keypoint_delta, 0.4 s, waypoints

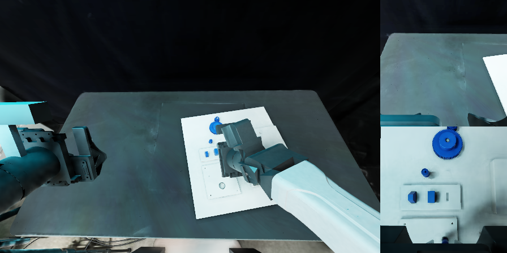R 119 499 129, -6 91 41, 99 0 15, 33. L -243 319 109, -1 67 75, 100 1 1, 74. Camera 552, -2 86 51, 100 2 0

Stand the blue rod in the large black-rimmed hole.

R514443514498493512489495512 L500500500501501500501501500
